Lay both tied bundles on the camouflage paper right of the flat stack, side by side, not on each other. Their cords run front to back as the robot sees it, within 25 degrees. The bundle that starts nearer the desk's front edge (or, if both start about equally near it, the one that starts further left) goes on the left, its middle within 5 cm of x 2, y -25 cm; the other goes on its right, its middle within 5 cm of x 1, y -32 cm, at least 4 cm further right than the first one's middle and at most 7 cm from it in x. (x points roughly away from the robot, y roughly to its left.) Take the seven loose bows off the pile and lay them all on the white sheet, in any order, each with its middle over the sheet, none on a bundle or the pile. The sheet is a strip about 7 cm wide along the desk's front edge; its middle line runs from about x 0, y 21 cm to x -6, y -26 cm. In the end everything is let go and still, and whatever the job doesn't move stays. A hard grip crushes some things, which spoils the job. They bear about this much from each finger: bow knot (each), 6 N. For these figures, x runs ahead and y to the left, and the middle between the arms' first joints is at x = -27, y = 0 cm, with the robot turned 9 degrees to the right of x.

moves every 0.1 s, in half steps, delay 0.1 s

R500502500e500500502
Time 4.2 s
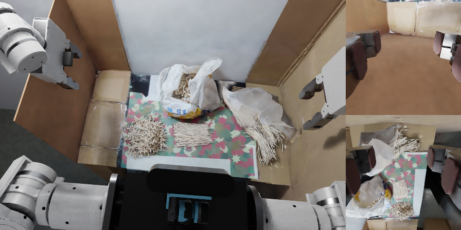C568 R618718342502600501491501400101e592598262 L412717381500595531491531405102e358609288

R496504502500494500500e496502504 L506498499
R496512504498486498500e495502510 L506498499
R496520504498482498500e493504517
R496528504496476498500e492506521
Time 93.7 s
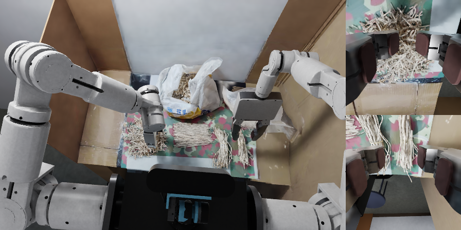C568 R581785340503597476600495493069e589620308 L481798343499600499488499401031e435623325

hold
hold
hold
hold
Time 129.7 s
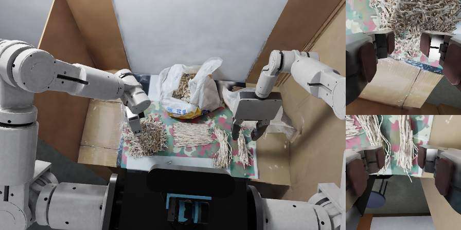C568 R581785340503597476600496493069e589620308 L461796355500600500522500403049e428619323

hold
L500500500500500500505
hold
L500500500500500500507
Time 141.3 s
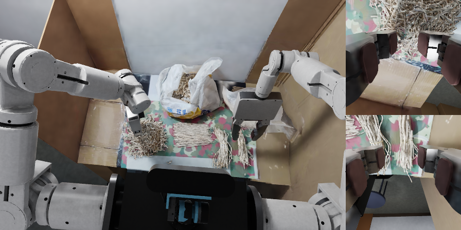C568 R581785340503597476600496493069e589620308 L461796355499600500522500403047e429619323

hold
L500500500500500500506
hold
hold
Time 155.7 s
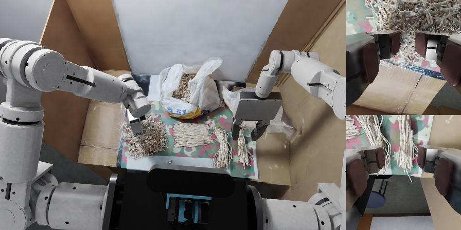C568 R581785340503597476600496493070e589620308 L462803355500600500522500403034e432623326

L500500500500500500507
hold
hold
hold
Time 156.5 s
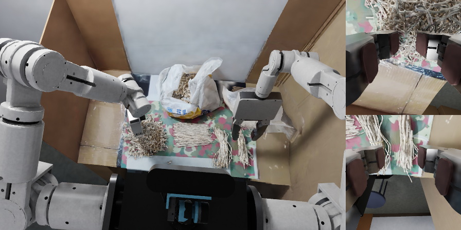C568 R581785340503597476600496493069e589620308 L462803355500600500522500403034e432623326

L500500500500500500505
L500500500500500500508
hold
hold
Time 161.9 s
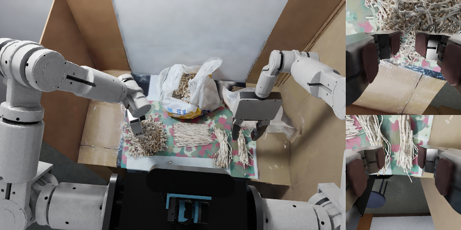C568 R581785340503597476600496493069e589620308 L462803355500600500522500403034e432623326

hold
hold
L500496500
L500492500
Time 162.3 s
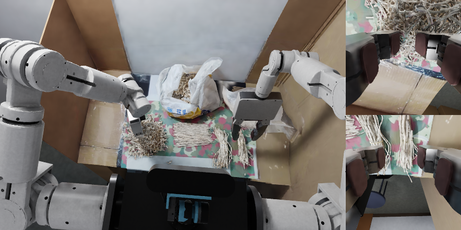C568 R581785340503597476600496493070e589620308 L462803354500600500522500403034e432622325

L500478500
L500466500
L502460502
L502460502
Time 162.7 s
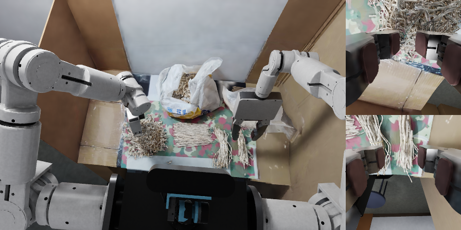C568 R581785340503597476600496493069e589620308 L461797355499600500522500403034e430620324

L502472502
L502486504
L500496502e488500505
hold
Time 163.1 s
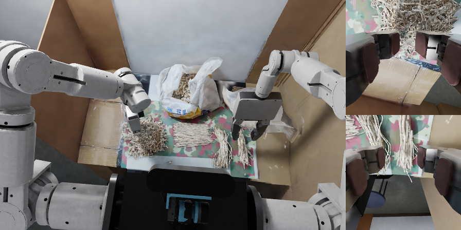C568 R581785340503597476600496493070e589620308 L461793355499600500522500403034e427617322

hold
hold
hold
hold
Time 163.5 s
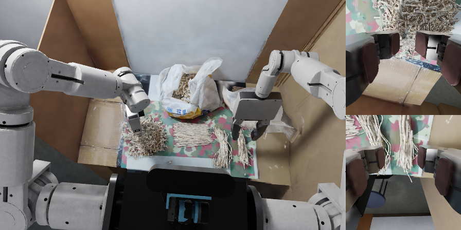C568 R581785340503597476600496493069e589620308 L462793355499600500522501402034e426617322

hold
hold
hold
hold
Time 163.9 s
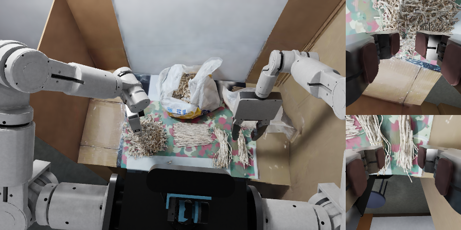C568 R581785340503597476600496493070e589620308 L462793355499600500522500403034e426617322

hold
hold
hold
hold
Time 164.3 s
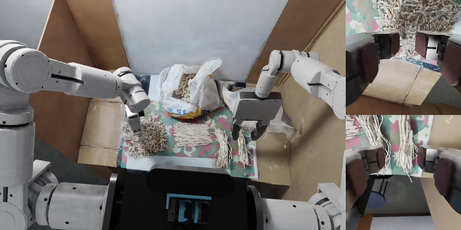C568 R581785340503597476600496493070e589620308 L462793355499600500522500403034e426617322

hold
hold
hold
hold
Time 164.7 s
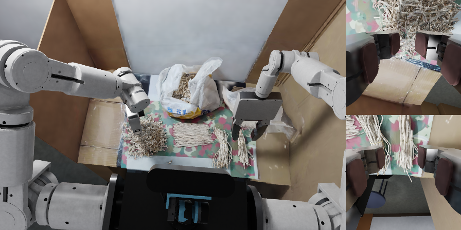C568 R581785340503597476600496493070e589620308 L462793355499600500522500403034e426617322

hold
hold
hold
hold
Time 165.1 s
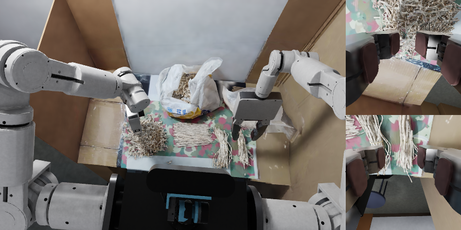C568 R581785340503597476600496493070e589620308 L462793355499600500522500403034e426617322

hold
hold
hold
hold
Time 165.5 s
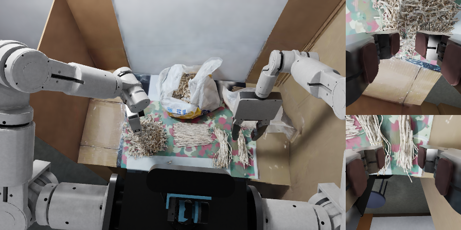C568 R581785340503597476600496493069e589620308 L462793355499600500522500403034e426617322

hold
hold
hold
hold
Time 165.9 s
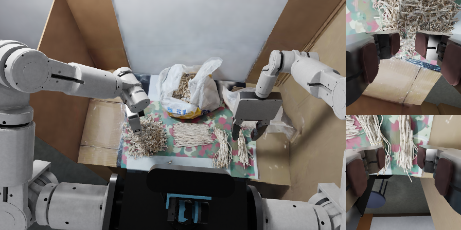C568 R581785340503597476600496493070e589620308 L462793355499600500522500403034e426617322

hold
hold
hold
hold
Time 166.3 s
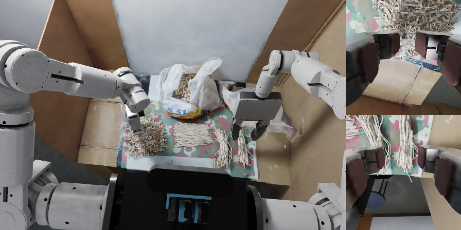C568 R581785340503597476600496493070e589620308 L462793355499600500522500403034e426617322

hold
hold
hold
hold
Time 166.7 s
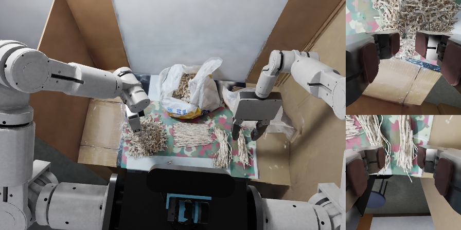C568 R581785340503597476600496493070e589620308 L462793355499600500522500403034e426617322

hold
hold
hold
hold
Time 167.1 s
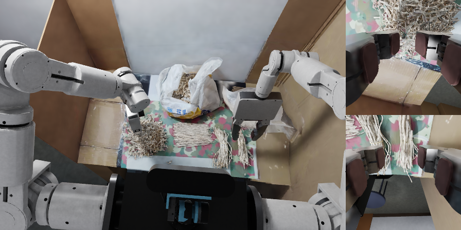C568 R581785340503597476600496493070e589620308 L462793355499600500522500403034e426617322

hold
hold
hold
hold
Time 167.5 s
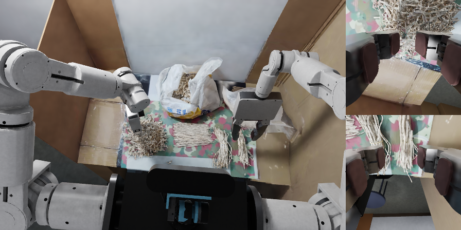C568 R581785340503597476600496493070e589620308 L462793355499600500522500403034e426617322

hold
hold
L500496500
L500492500
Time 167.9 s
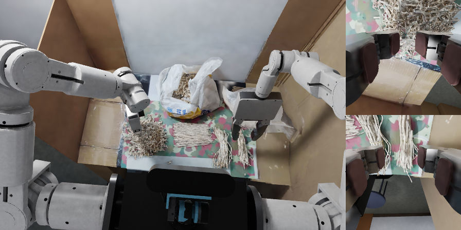C568 R581785340503597476600496493069e589620308 L461793355499600500522500403034e426617322

L507484489498502500500
L514476481496504498500
L529478459494510495500
L541484442492516495500
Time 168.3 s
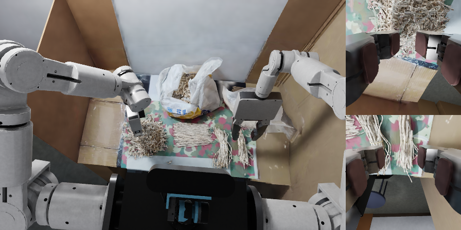C568 R581785340503597476600496493069e589620308 L466789348501600496517496402034e424616322

L546492432490518495500
L546498432487516493500
L546500430487516493500
L548500430488518495500
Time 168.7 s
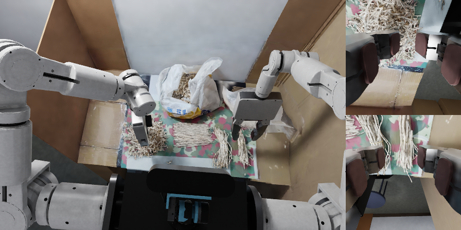C568 R581785340503597476600496493070e589620308 L475788334505599487505487401034e423618324

L548500430488518495500
L548502428487516493500
L541516436490514495500
L535528445492514495500
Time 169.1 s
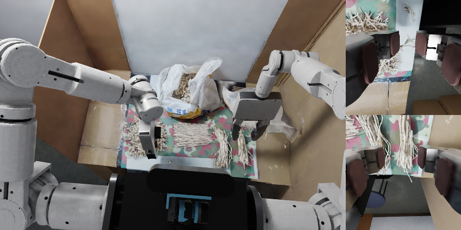C568 R581785340503597476600496493069e589620308 L484790320507597478493479402034e426622328

L521548464494508497500
L509564483
L499572492
L498572496
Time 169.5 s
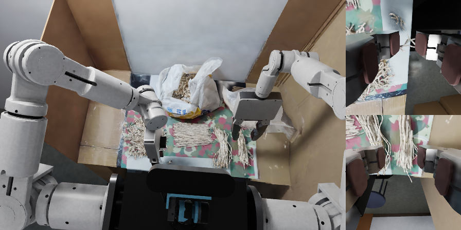C568 R581785340503597476600496493070e589620308 L487800317508597476490477403034e431629332

L496568496
L498564496
L498542498
L498522496
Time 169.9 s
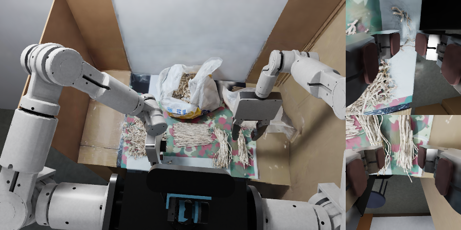C568 R581785340503597476600496493069e589620308 L487812316508597476491477403032e437636335

L500508498500502500512e514502495
L500500500500502500507e509498493
L500498502500500500511
L500496502500500500515
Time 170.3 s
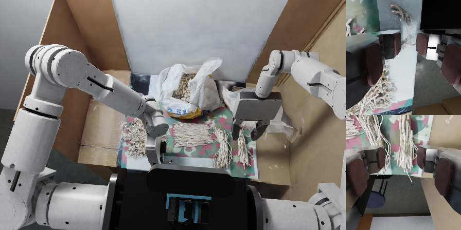C568 R581785340503597476600496493070e589620308 L487813316507597476490476403047e439637335

hold
hold
L500500500500500500505
hold
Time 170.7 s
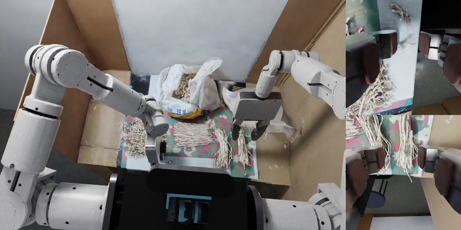C568 R581785340503597476600496493069e589620308 L487813316507597476490476403051e439637335

hold
L500500500500500500506
hold
hold
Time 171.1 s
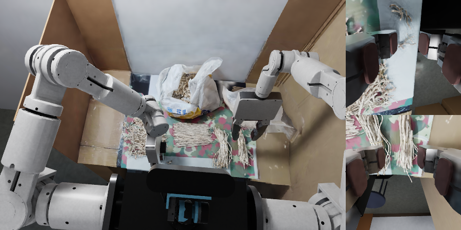C568 R581785340503597476600496493070e589620308 L487813316507597476490476403044e439637335

L500500500500500500508
hold
hold
L500500500500500500505
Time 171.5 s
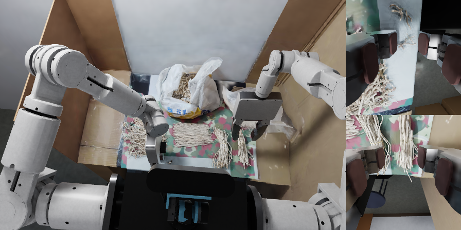C568 R581785340503597476600496493069e589620308 L487813316507597476490476403053e439637335

hold
L500500500500500500505
hold
hold
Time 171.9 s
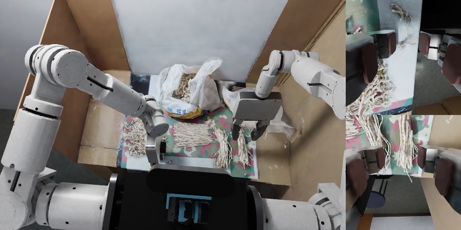C568 R581785340503597476600496493070e589620308 L487813316507597476490476403048e439637335

L500500500500500500508
hold
hold
L500500500500500500508
